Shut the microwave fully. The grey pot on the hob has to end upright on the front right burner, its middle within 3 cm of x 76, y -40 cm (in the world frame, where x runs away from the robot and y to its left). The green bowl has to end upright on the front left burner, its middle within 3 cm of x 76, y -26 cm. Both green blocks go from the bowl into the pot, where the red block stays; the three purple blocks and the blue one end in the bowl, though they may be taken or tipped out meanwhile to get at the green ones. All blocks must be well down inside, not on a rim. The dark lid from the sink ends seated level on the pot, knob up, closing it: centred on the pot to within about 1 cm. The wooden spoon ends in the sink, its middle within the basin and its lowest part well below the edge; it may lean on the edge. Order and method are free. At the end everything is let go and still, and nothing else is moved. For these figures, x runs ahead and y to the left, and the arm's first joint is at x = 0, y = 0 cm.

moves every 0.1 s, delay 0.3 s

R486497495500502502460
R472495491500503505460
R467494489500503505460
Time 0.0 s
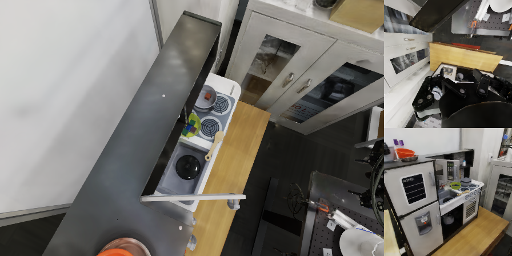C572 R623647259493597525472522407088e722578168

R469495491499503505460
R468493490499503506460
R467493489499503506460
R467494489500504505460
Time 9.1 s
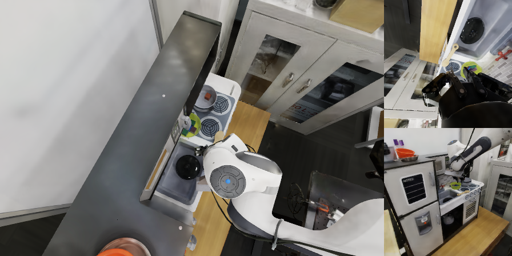C572 R522681288504592538400500510036e624586213

R503513502499510501500
R502516503499510500500
R500513502499508500500
R500505500499504500500
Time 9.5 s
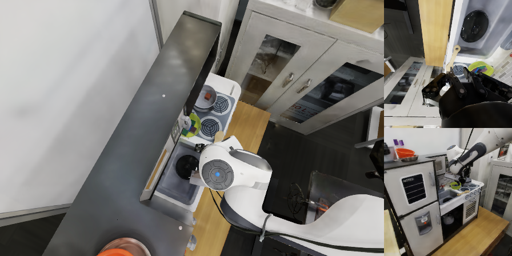C572 R524689289510593535404500527036e620591214

R500504500499503500500
R501506501499504500500
R501508501499505500500
R500507501500505500500
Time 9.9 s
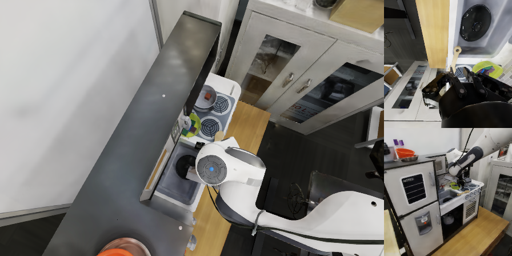C572 R524693290513594533407500537036e618594215

R500506501500505500500
R500505501500504500500
R499503501
hold
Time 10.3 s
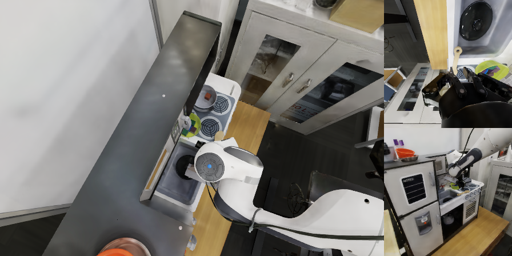C572 R525696290515594531410500543036e616596216

hold
hold
hold
hold
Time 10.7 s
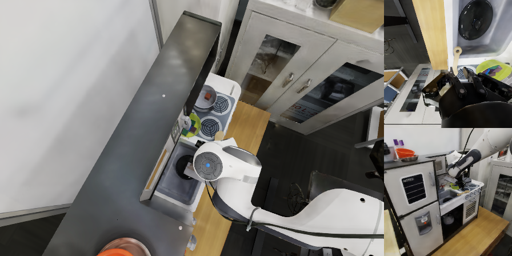C572 R525697291516594531411500545036e616597216

R501510503
R502519506499502500500
R502525508
R501523509500502501500
R502519506
R502517505
R501509503
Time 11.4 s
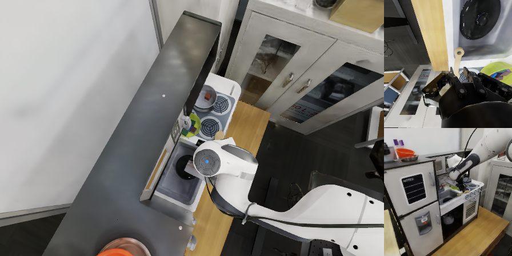C572 R526705293517594530412501547036e614601218

R500502502
R499498500500500500464
R500499499500500500464
R500500499500500500466
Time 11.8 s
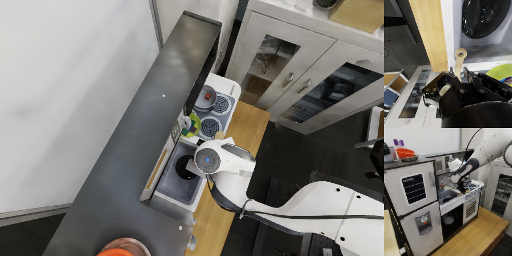C572 R527710295517594530412500548036e613603219

R500500500500500500475
R500491500500500500481
R500483500500500500481
R501476499500500500481
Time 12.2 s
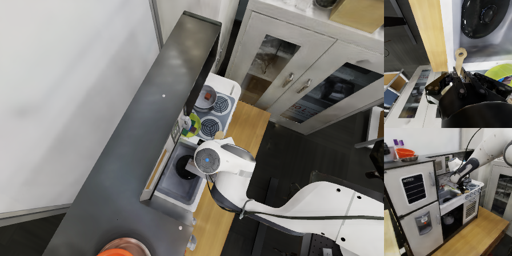C572 R527710295517594530412500548019e613603219

R501477499
R501489499
R501498500
R501502500
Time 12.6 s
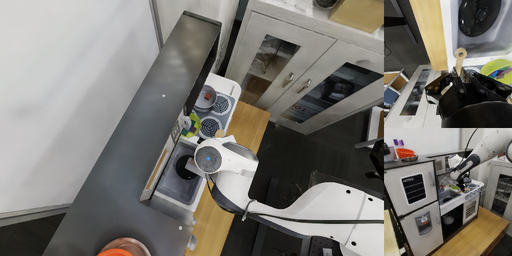C572 R527703295516594530412500548018e614600218

hold
hold
hold
R494500494500495502490
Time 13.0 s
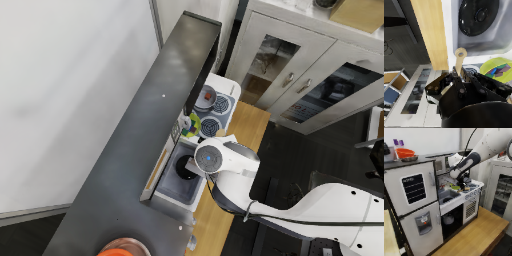C572 R527702295517594530412500548018e615599218

R488500488499490505490
R484500481498486508490
R484500481498484509490
R483500480498483509490
R483501479498483508490
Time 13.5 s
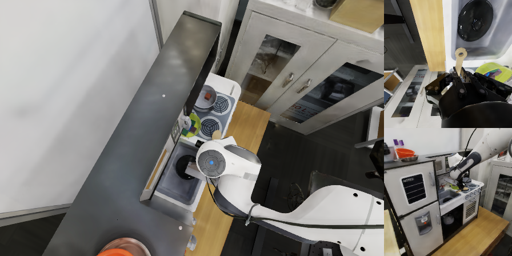C572 R523701291509595530408496539018e616597217

R482500479497483508490
R482500480496483509490
R482500481495483509490
R482501480495483508490
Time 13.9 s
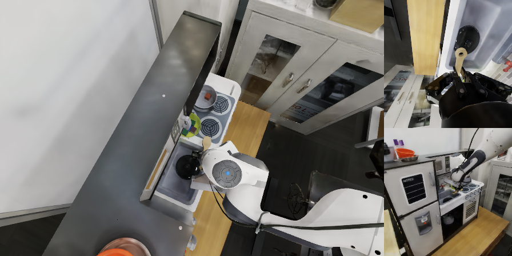C572 R515701283490595528402485515018e620592217

R481500478495483507490
R481500478495483507490
R481500480494483508490
R481500481494483508490
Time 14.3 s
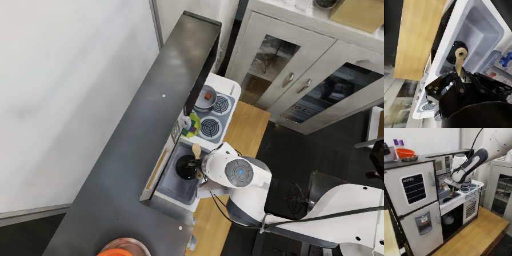C572 R507701275473595518404474491018e623591221

R481500480494483507490
R479500479493482506490
R480499479492482506490
R481498482492483506490
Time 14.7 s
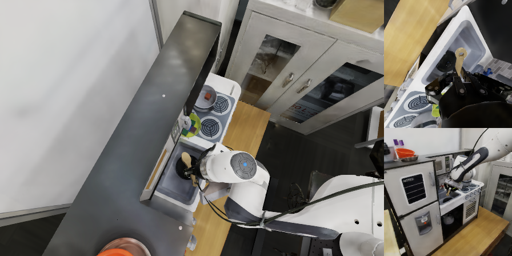C572 R500701267461592502412463470018e625594228

R482503481493483505490
R481507480493483504490
R486519488495490503490
R493525496497496502490
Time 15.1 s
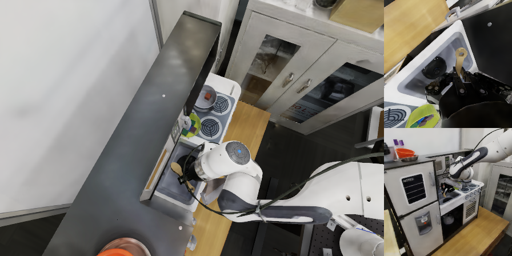C572 R492702258455588483425453453018e625601236

R497519498
R497513499
R498511501
R499515501
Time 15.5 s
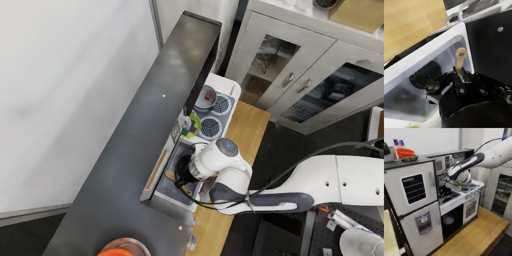C572 R488710253455585472434447447018e622611241

R497513501
R498507501
R498505501
R498506502
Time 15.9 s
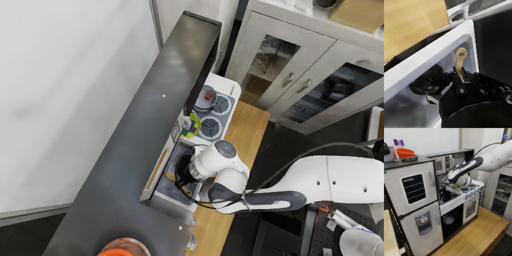C572 R488716253455585471434447447018e621614241

R497507501
R497506501
R497506502
R497503502
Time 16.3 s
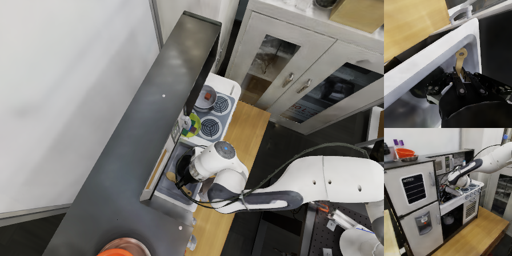C572 R488719253455585471434447447018e620616241

R497500502
R497498502
R497498502
R497498502
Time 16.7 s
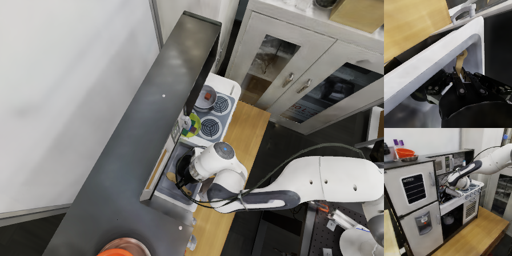C572 R488721253456585471434447447018e620617241

R497498502
R497498502
R497498502
R497498502
R497498502
R497498502
R497498502
R497498502
R497498502501500501515
R497498502501500501515
R497498502500500501515
R501501499499500500509
R505486501
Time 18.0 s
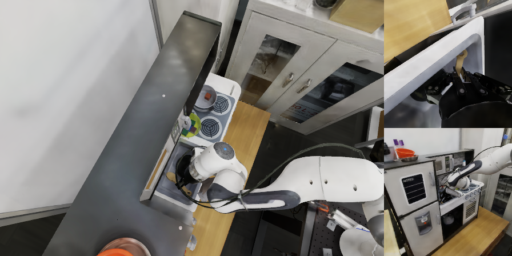C572 R488721253455585472434447446022e620617241

R507468504
R513458510501500499500
R517461515502501498500
R517479523503504498500
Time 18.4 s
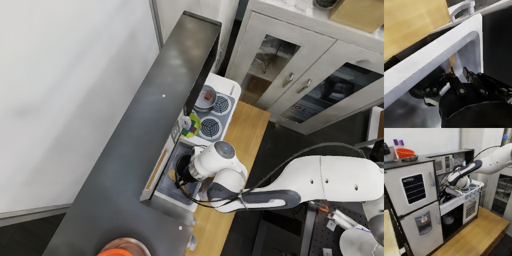C572 R488718254454584472434447447034e621616242

R516491527504505497500
R515497530506505497500
R514495531506506497500
R514494530506506497500
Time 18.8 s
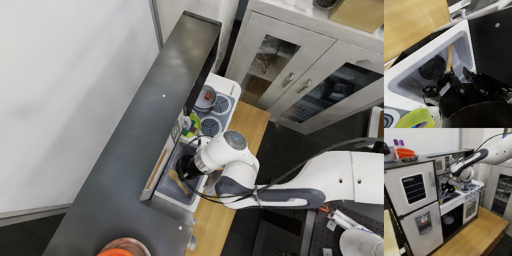C572 R493704263455586477431450447034e626605241

R515496531506505497500
R515497531506505497500
R515495531506506497500
R514495531506506497500
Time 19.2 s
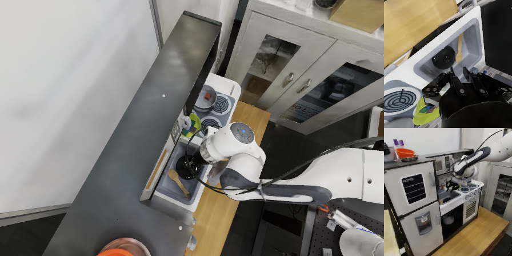C572 R499702276457589488426457449034e628602240

R514495531506505497500
R514496531506505496500
R514495532506505496500
R514494531506505496500
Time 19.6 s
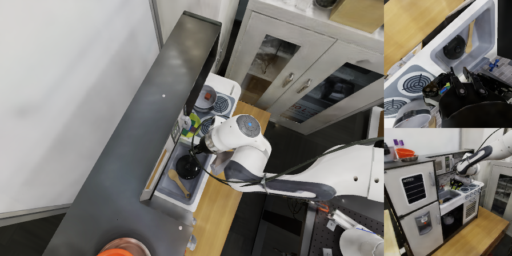C572 R505700289460591499420464452034e629600239

R515495531506505496500
R515495532505505496500
R514495531505505496500
R514495532506505496500
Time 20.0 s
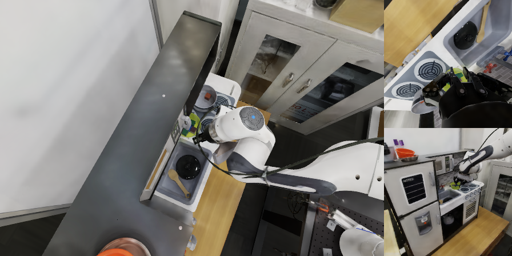C572 R510698303464593509415472455034e629599238

R514496532506505496500
R513496531505505497500
R514495532505505496500
R514495533506505496500
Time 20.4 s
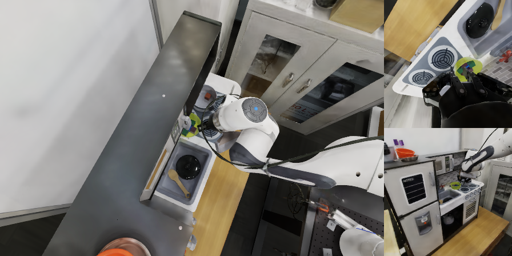C572 R516696316470593519411480459034e628600238

R513495532506505496500
R513496532505504496500
R514496532505504496500
R508497519503503497500
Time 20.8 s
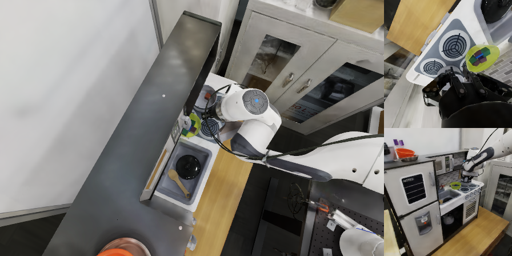C572 R522693330476593529408487464034e627602239

R507498515503503497500
R507497516503503497500
R509496521503503497500
R506499513
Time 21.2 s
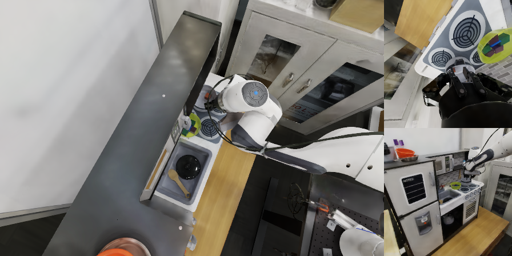C572 R526692340481592535406493468034e626606241

R504499509501501499500
R505499509502501499500
R506498511
R504499509501502499500
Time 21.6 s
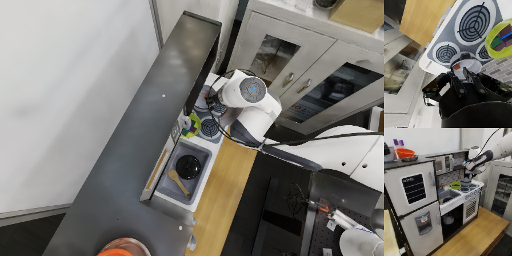C572 R529691346485591538404497471034e625609242

R503499508
R504499507501501498500
R504499507502501498500
R504499506
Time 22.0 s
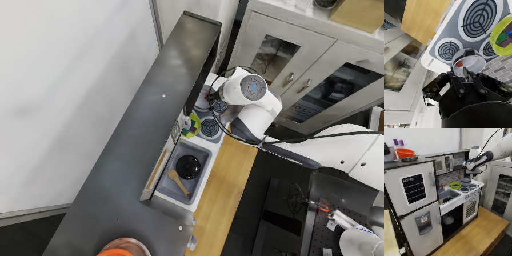C572 R530690350486591540404498472034e625610243

R502500503
R502500501
hold
hold
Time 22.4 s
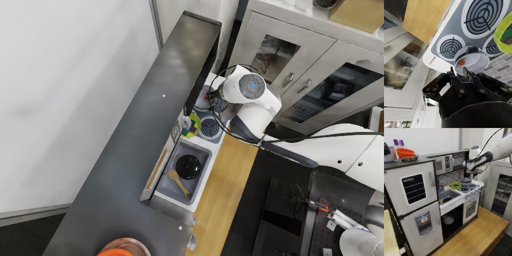C572 R531690352488590542404500473034e624612243

R502509503503500501500
R502518506506500502500
R500525508506500502500
R499522509503500501500
R498509507
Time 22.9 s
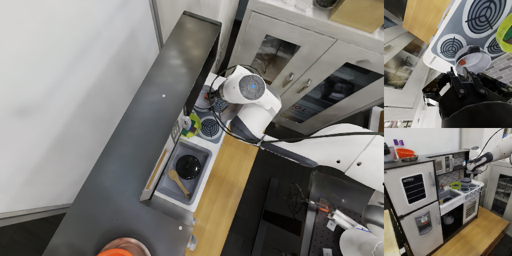C572 R532692353488589544404500473034e624612243

R498506507
R498508505
R498511505
R498506503500500500466
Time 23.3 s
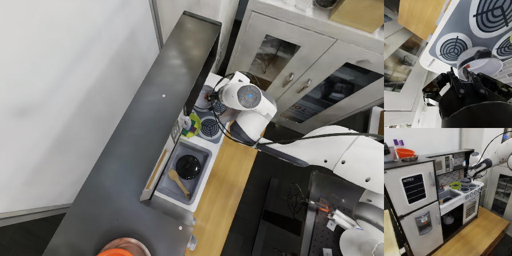C572 R531699356487587548404500473034e623616244

R499500501500500500466
R499499500500500500468
R500500500500500500477
R500500500500500500487
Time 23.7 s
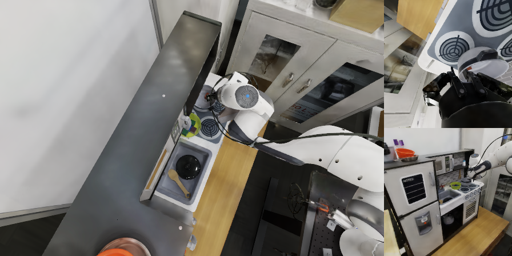C572 R531702357487587548404500473027e622620245

R500500500500500500493
R500491500500500500493
R500483500500500500493
R500485500
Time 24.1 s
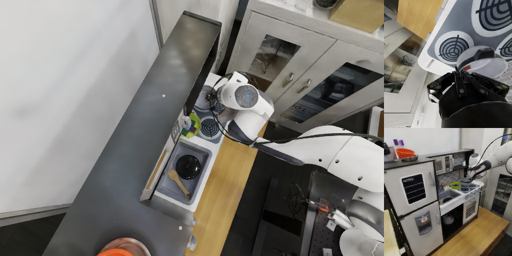C572 R531702357487587548404501473007e622620245

R501494499
R500503499
hold
hold
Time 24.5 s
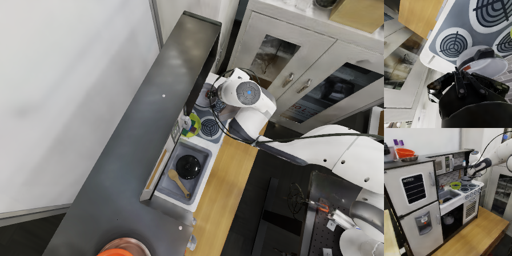C572 R531697357488587548404501474007e622618245

hold
R511499499
R523499499
R532499498
R530500497
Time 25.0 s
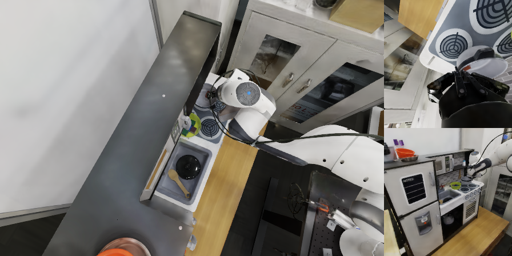C572 R531698357487587548404501473007e623617244

R517501496
R513503497
R513503498
R516503498
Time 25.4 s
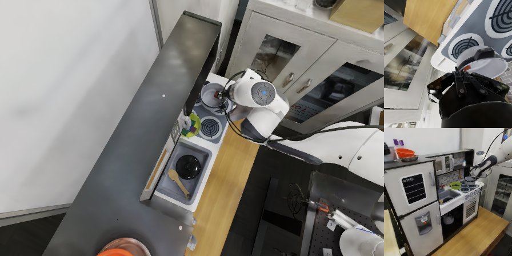C572 R542697357487587548404500474007e627607243

R513502498
R507501498
R504504499
R503505500
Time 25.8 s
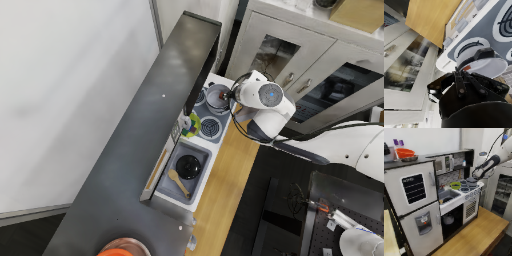C572 R548699356487587548404500474007e629604243

R503507500
R503507500
R503507500
R501504500
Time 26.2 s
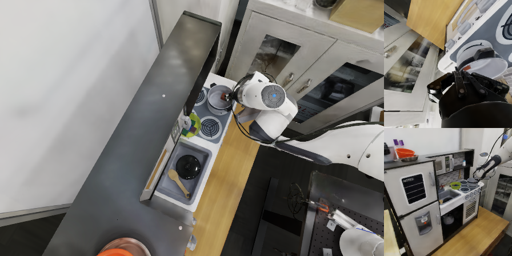C572 R550700356487587548404500474007e630603243

hold
hold
hold
hold
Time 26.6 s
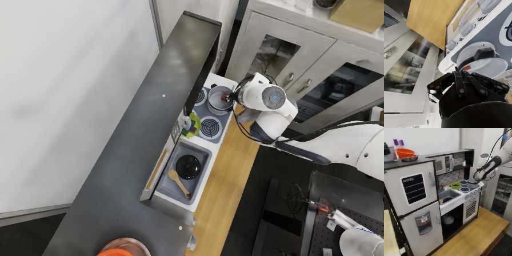C572 R551702356487587548404500474007e630603243

hold
hold
hold
hold
hold
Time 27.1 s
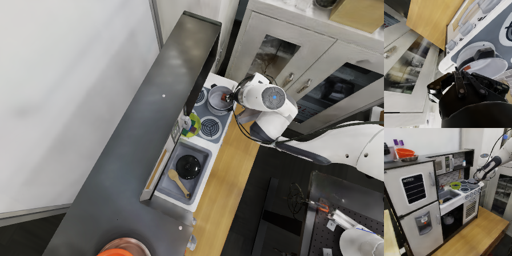C572 R551702356487587548404501473007e630603243

hold
R500501499500500500519
R500501499500500500519
R500501499500500500518
R500497501500500501510
R502483493
R503473484
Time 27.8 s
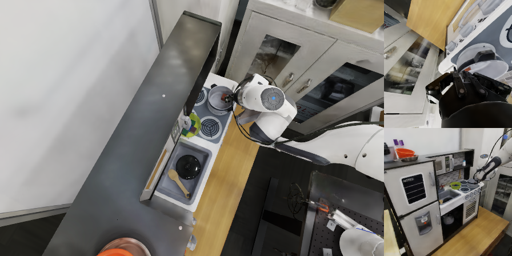C572 R550703356487587548404501473020e630603243

R495474474499503502500
R488483473499506503500
R480496475500506504500
R479497477500507504500
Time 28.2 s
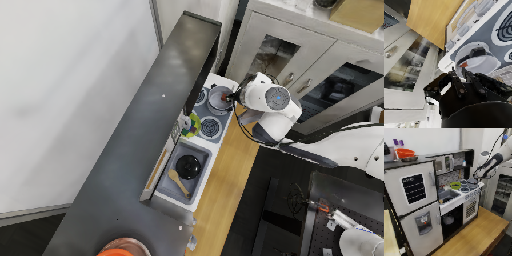C572 R550696352486587548403499474026e631599240

R479496477500507504500
R479496476500507504500
R478497476500508504500
R479497478501508504500
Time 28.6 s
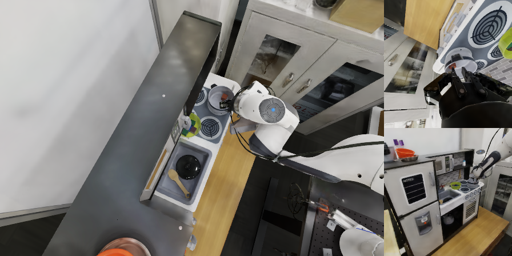C572 R542693342486586549402493484026e628595233

R478497478501508504500
R478498478501507504500
R478498478501507504500
R478497479501507505500
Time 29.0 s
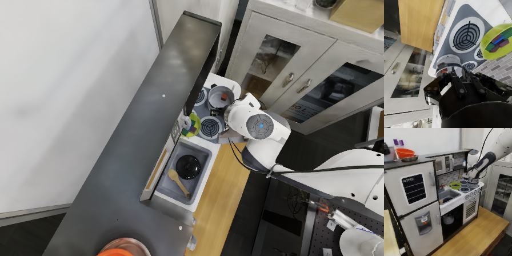C572 R532691331485585550401486495026e624594227

R487498488501505503500
R490499491501504502500
R489498491501505502500
R485498486501504502500
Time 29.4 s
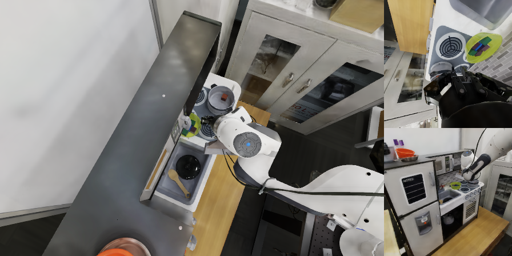C572 R523690322485584553402480504026e619595221

R490499490
R495499496500502501500
R495499497500503502500
R492500493
